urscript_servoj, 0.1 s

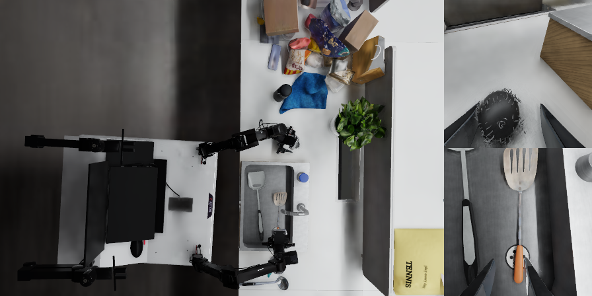R joints 14 119 103 -61 -30 -77, 419 -116 99, 3 52 -85, 100 3 6, 35. L joints 19 123 57 36 40 21, 499 359 9, 82 -39 -43, -41 -91 3, 70. Camera 67 349 2000, 2 -1 -100, 100 6 1
servoj([0.2518, 2.0800, 1.7893, -1.0593, -0.5174, -1.3383]) # right
rq_move(153) # right
servoj([0.3348, 2.1428, 0.9955, 0.6263, 0.6956, 0.3615]) # left
rq_move(52) # left

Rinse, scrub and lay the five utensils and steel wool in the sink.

servoj([0.2469, 2.1545, 1.9635, -1.1903, -0.3411, -1.3141]) # right
rq_move(151) # right
servoj([0.2428, 2.0941, 0.8789, 0.8254, 0.3308, 0.1391]) # left
rq_move(51) # left
